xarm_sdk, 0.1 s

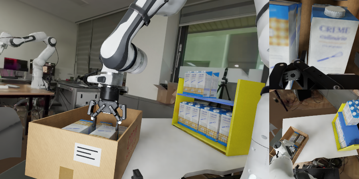R 371 316 154, -8 3 -100, -39 -92 0, 87. Camera -176 382 359, 96 -29 -7, -28 -95 12
arm.set_servo_cartesian([370.7, 315.8, 153.7, 179.8, 5.0, -22.8])
arm.set_gripper_position(844)

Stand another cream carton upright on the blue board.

arm.set_servo_cartesian([364.0, 319.5, 148.9, 179.8, 5.0, -26.3])
arm.set_gripper_position(850)
